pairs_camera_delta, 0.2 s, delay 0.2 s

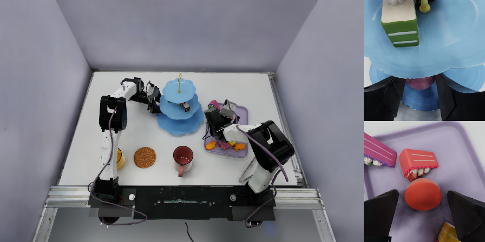R 224 6 1052, 43 -38 82, 88 39 -28, 84. L -90 -75 1075, 96 24 12, -15 87 -47, 51. Camera 933, 2 -52 -86

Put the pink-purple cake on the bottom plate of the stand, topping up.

R: position x=-1 y=+0 z=+0 rotation rx=-0.1 ry=-0.3 rz=+0.0 | L: position x=+0 y=+8 z=+8 rotation rx=-2.1 ry=+0.1 rz=-0.1 grip=-41
